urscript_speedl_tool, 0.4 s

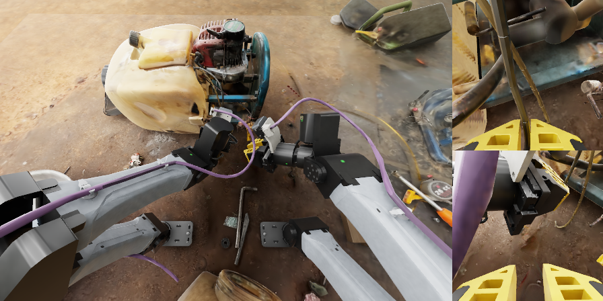R 69 404 176, -75 55 36, 54 19 82, 16. L -22 457 282, 14 54 83, 96 13 -24, 3. Camera 557, 0 92 39, 100 0 0

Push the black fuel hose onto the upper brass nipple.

speedl(in_tool([-0.025, -0.031, 0.035, -0.40, -0.07, -0.54]), a=5) # right
rq_move(217) # right
speedl(in_tool([-0.001, -0.011, -0.069, 0.01, -0.73, -0.01]), a=5) # left
rq_move(255) # left
